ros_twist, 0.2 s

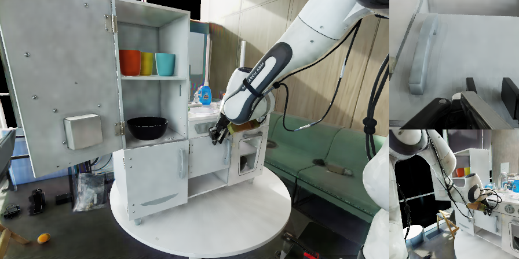R 592 -141 333, 44 -14 -89, 19 98 -6, 30. Camera 55 485 629, 71 -64 -29, -67 -75 3

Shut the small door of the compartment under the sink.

twist: {linear: {x: -0.021, y: 0.001, z: 0.018}, angular: {x: 0.00, y: 0.01, z: 0.01}}
gripper: {position: 0.030}
